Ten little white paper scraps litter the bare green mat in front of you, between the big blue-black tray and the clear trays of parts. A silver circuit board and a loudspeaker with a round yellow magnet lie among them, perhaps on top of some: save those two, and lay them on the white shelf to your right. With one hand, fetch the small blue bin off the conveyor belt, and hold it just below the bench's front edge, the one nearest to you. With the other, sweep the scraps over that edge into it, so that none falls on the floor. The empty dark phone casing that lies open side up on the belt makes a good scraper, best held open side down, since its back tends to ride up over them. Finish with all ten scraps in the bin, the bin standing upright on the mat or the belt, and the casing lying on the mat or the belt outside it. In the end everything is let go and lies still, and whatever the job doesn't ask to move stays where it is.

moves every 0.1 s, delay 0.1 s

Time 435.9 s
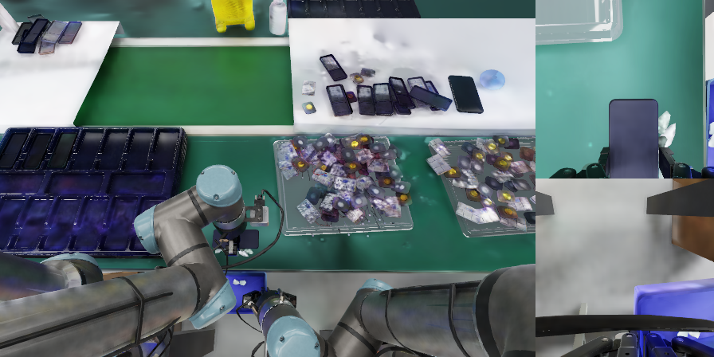C563 R499697267485592535401483501007 L480690299500600496499496400054

L500500482
L500500479
L500500477
L500500476
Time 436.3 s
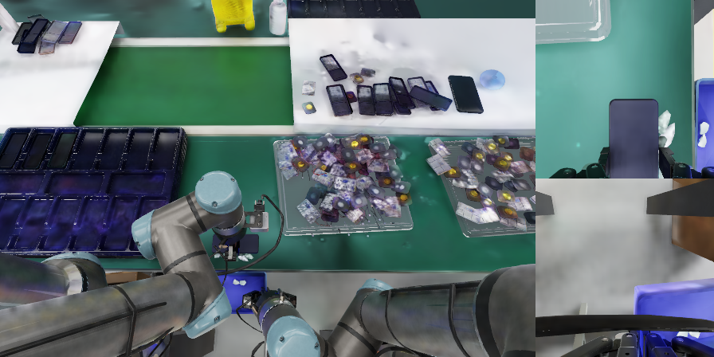C563 R499697267485592535401483501007 L480690295500600496499496400054

L500500475
L500500475
L500500475
L500500475501500500500
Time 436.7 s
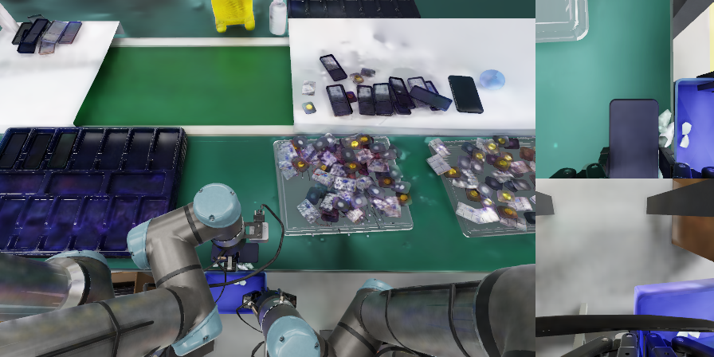C563 R499697267485592535401483501007 L480690289500600496499496400054

L500502476503500500500
L500503477505500500500
L500502483505500500500
L500502489504500500500
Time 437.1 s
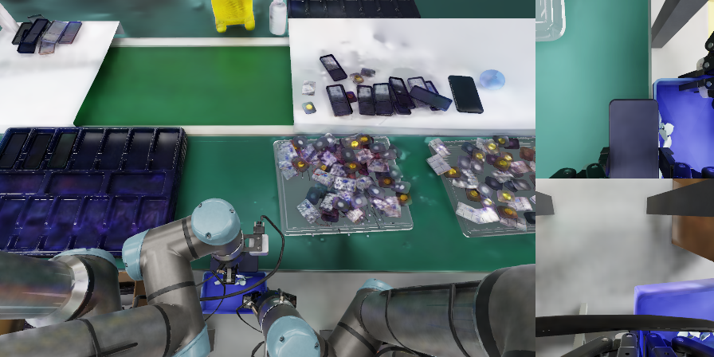C563 R499697267485592535401483501007 L480690283500600499499499400054

L500501494
L500501498
hold
hold
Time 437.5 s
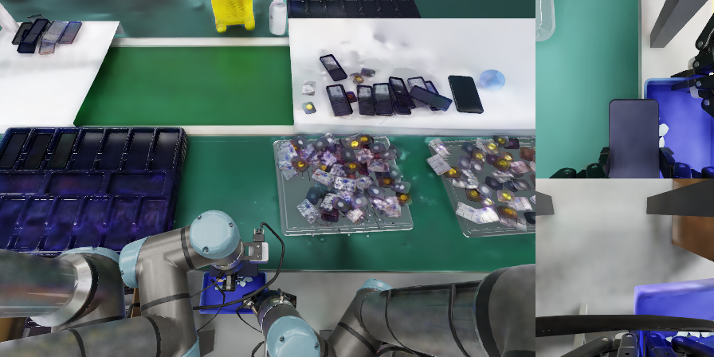C563 R499697267485592535401483501007 L480691281500600501499501400054

hold
hold
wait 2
L500500500500500500484
L500500500500500500484
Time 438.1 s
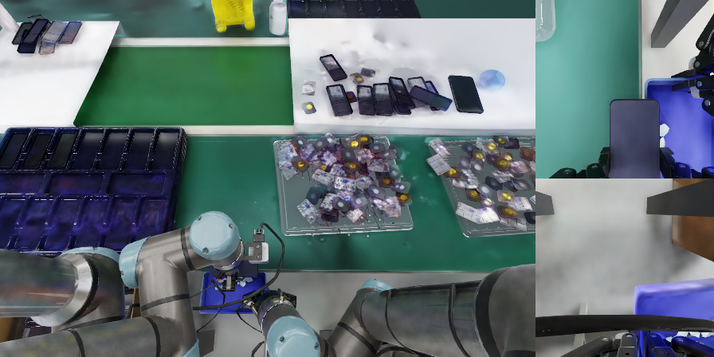C563 R499697267485592535401483501007 L480691281500600501499501400054

L499489505500500500484
L498478511
L494476535500500500486
L490477558500500500486
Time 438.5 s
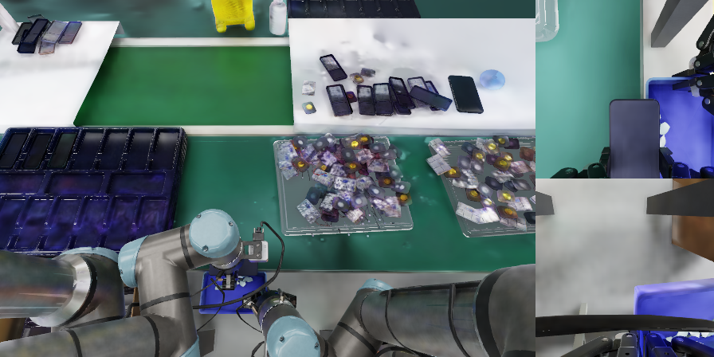C563 R499697267485592535401483501007 L480688283500600501499501400052

L485481580500500500486
L482485595
L479489604
L478491609
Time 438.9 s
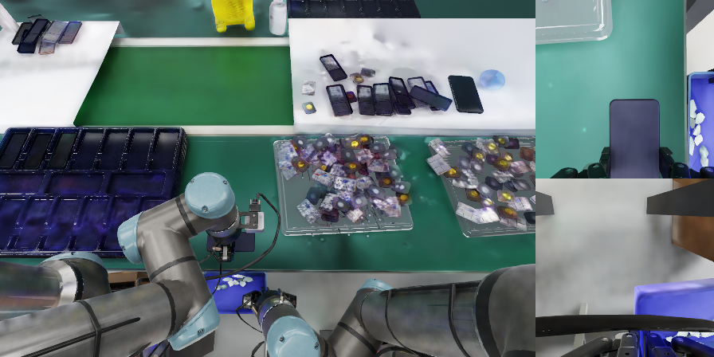C563 R499697267485592535401483501007 L477683302500600501499501400052

L477495611
L476498612
L476500612
L476502612
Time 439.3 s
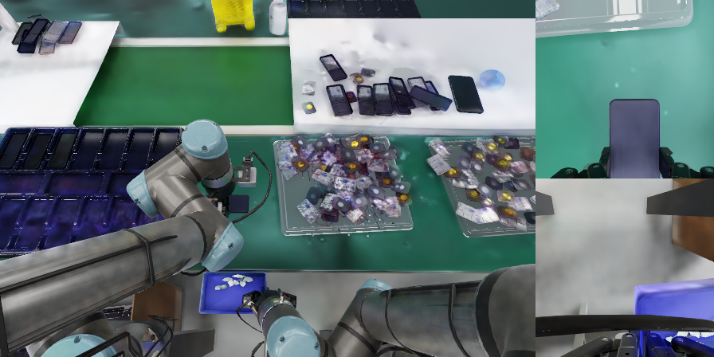C563 R499697267485592535401483501007 L472682329500600501499501400052

L478504603
L480505594
L484513573
L488520554
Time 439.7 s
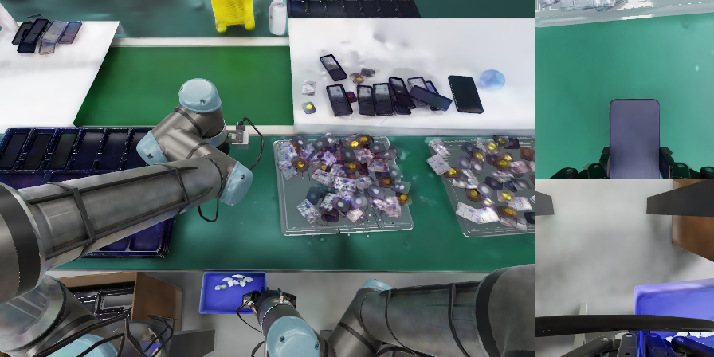C563 R499697267485592535401483501007 L467683353500600501499501400052

L492523535
L496523521
L498517511
L499511505
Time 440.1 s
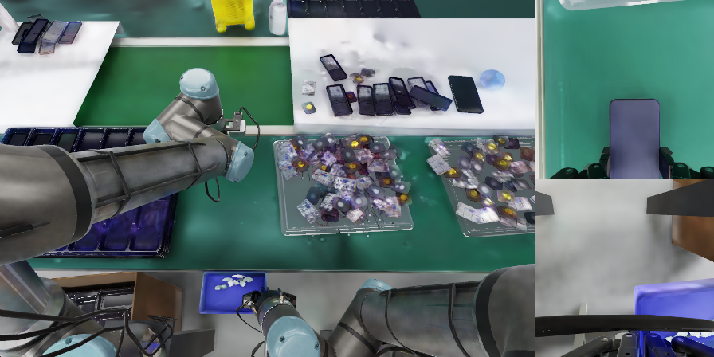C563 R499697267485592535401483501007 L465688361500600501499501400052

L500506503
L500503501
hold
hold
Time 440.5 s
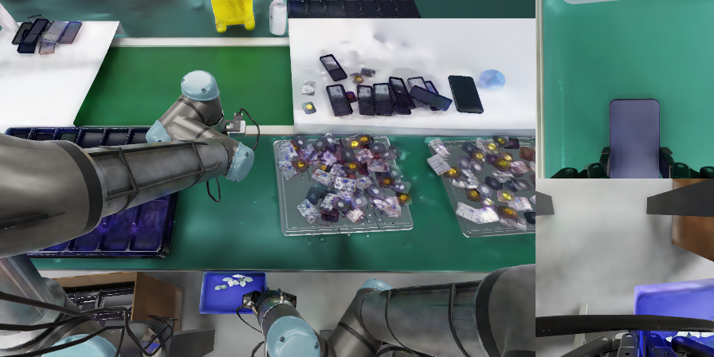C563 R499697267485592535401483501007 L465690362500600501499501400052

hold
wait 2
R500490500 L500494500500500500518
R500479500 L500489500500500500518
R500461502 L498473502500500500518
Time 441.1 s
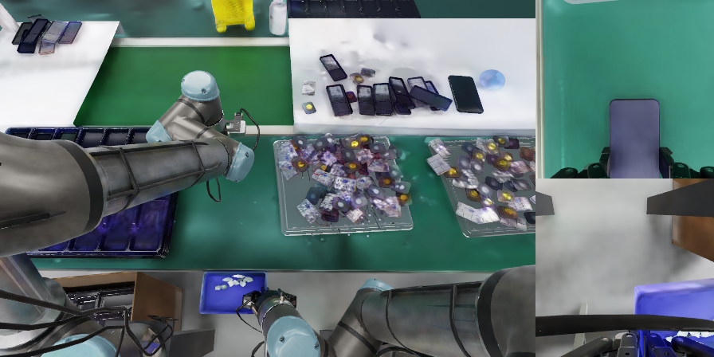C563 R499696267485593535401483501007 L465690362500600501499501400052

R500446504 L496458503500500500518
R500443520 L482445512500500500513
R501444536 L469436521
R501460559 L462437526
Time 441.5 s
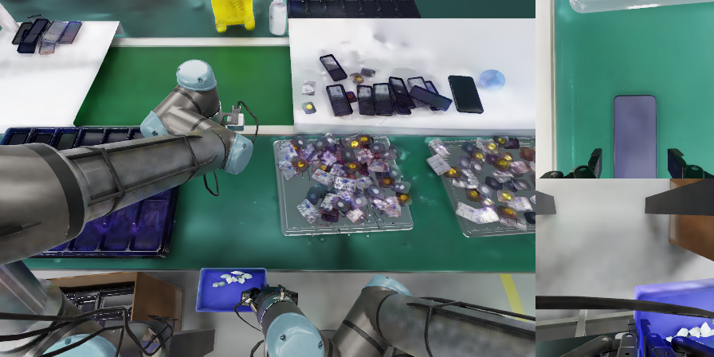C563 R499684269485593535401483501007 L463680364500600501499501400069

R501475578 L458440528
R501489584 L463451524
R502498585 L469460520
R502510570 L479473513
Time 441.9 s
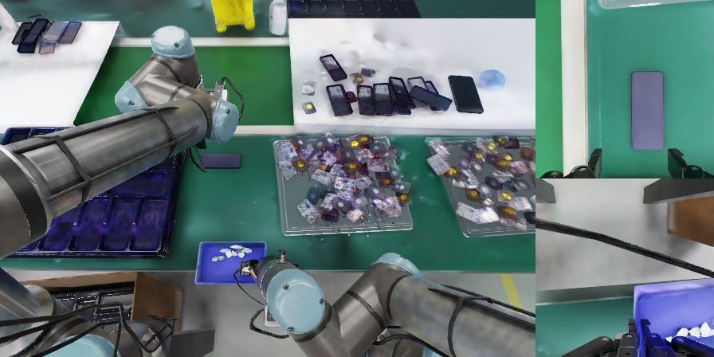C563 R499679287485593535401483501007 L454667370500600501499501400069

R501519555 L487482508
R501523536 L493490504
R500525522 L497494502
R500519512 L499496501
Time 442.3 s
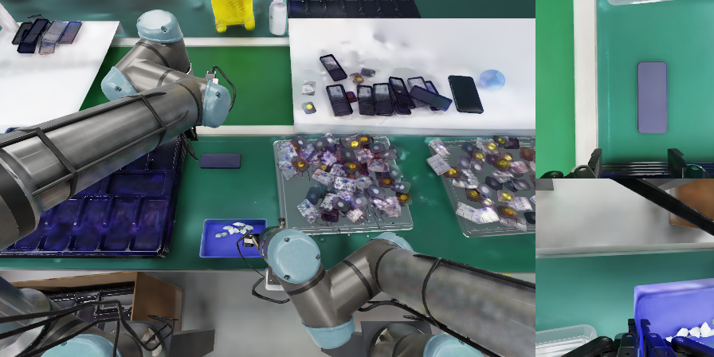C563 R500683299485593535401483501007 L450663372500600500499500400069

R500513507 L499497501
R500507503 L500498500
R500504502
R500502501
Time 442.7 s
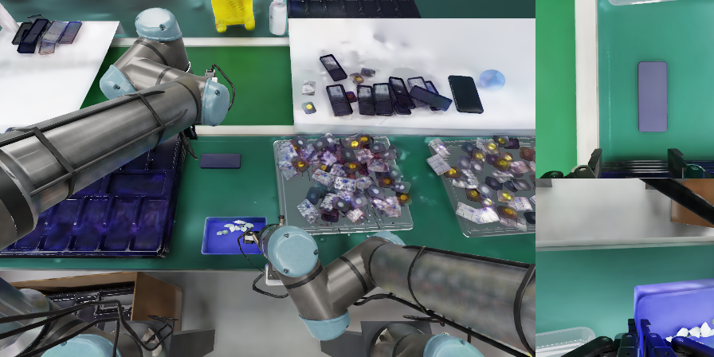C563 R500686301485592535401483501007 L450663372500600501499501400069

hold
R501496500500500500519
R501491499500500500519
R504478497500500500519
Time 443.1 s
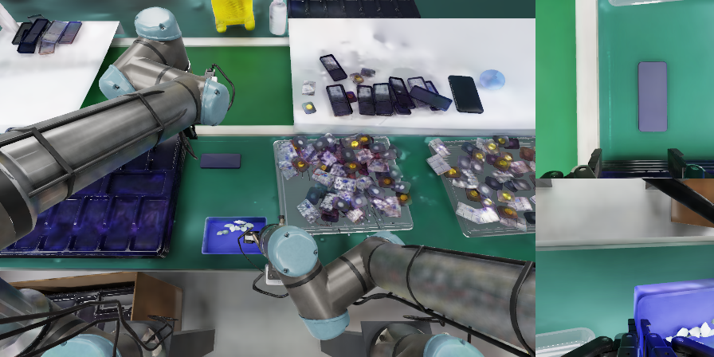C563 R500686301485592535401483501007 L450662372500600501499501400069

R506465496500500500519
R515452493500500500514
R523443490
R529443488
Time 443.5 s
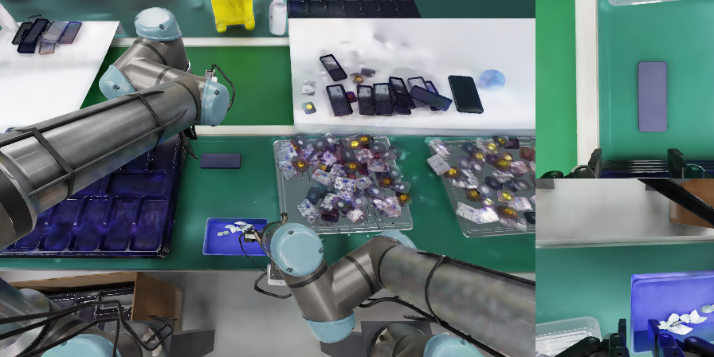C563 R502677300485593535401483501026 L450663372500600501499501400069

R533445487
R530455488
R526464489
R518476492
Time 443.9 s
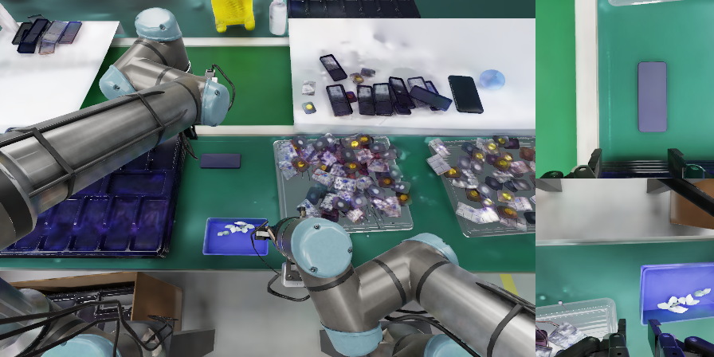C563 R509665297485592535401483501026 L450663372500600501499501400069

R512486495
R506492497
R503496498
R502498499
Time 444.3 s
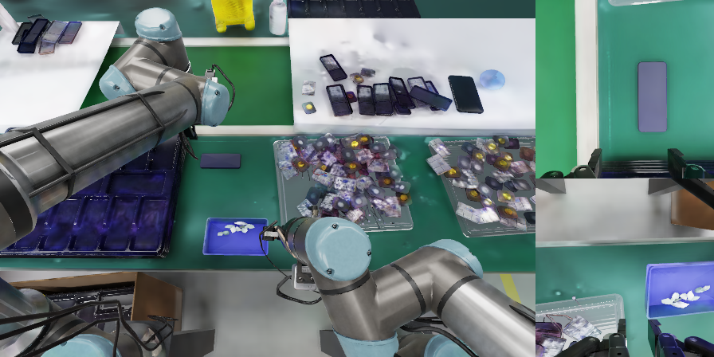C563 R512661296485592535401483501026 L450663372500600501499501400069

hold
hold
hold
hold
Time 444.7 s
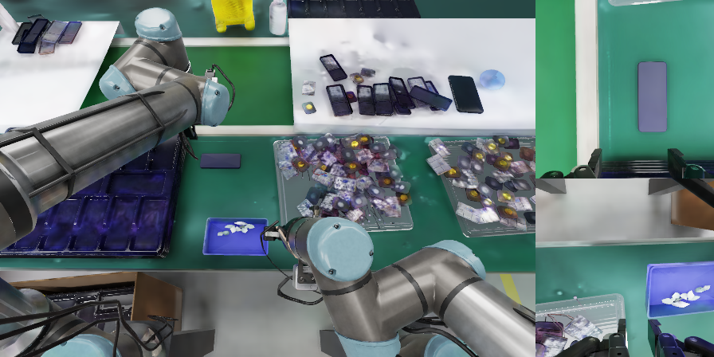C563 R512661296485592535401483501026 L450663372500600501499501400069

hold
hold
hold
hold
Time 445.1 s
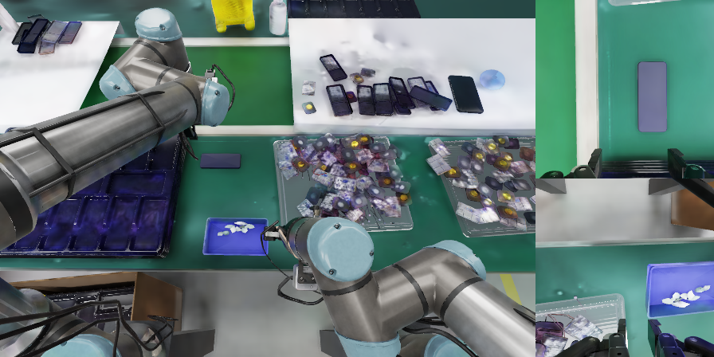C563 R512661296485592535401483501026 L450663372500600501499501400069

hold
hold
hold
hold
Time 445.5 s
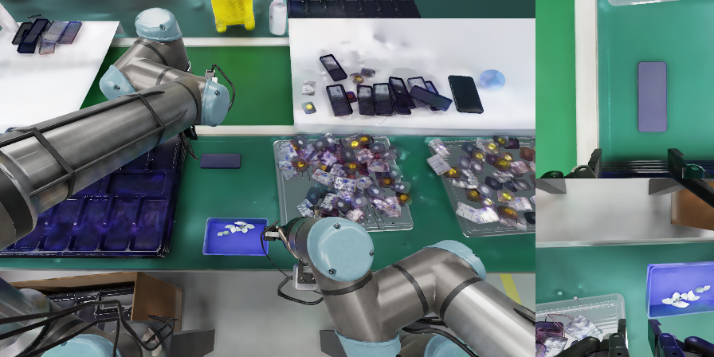C563 R512661296485593535401483501026 L450663372500600501499501400069

hold
hold
hold
hold
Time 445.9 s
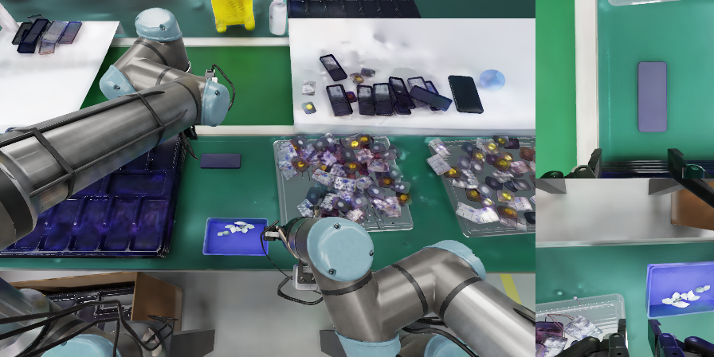C563 R512661296485592535401483501026 L450663372500600501499501400069

done
